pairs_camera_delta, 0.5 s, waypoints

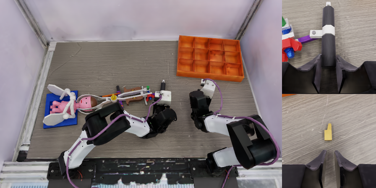R 296 31 1035, 36 -46 81, 92 29 -24, 16. L 103 40 1052, 13 -70 70, 99 11 -8, 24. Camera 962, -2 -49 -87

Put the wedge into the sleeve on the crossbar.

R: position x=-3 y=-1 z=+7 rotation rx=+3.8 ry=-2.2 rz=-0.6 grip=-1 | L: position x=+0 y=+0 z=+0 grip=-4
